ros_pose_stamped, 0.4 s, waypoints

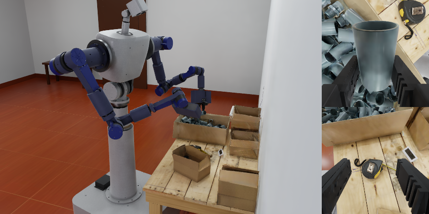R 386 157 257, 0 68 -74, 100 0 0, 41. L 328 412 193, 20 -31 -93, -43 -88 20, 27. Base. Head 17 63. Camera 1071 -1253 893, -51 79 -34, 84 54 0
right_pose: {position: {x: 0.3863, y: 0.1567, z: 0.2567}, orientation: {x: -0.660, y: -0.658, z: -0.255, w: 0.257}}
right_gripper: {position: 0.0406}
left_pose: {position: {x: 0.3278, y: 0.4124, z: 0.1932}, orientation: {x: 0.960, y: -0.205, z: 0.134, w: 0.134}}
left_gripper: {position: 0.0267}
base: {forward: 0.0000, left: 0.0000, turn_left: 0.000}
head: {pan: 0.299, tilt: 1.099}

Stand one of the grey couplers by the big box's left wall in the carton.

right_pose: {position: {x: 0.3774, y: 0.1818, z: 0.2527}, orientation: {x: -0.653, y: -0.653, z: -0.271, w: 0.271}}
right_gripper: {position: 0.0399}
left_pose: {position: {x: 0.3433, y: 0.3511, z: 0.1932}, orientation: {x: 0.885, y: -0.379, z: 0.192, w: 0.192}}
left_gripper: {position: 0.0229}
base: {forward: 0.0000, left: 0.0001, turn_left: 0.000}
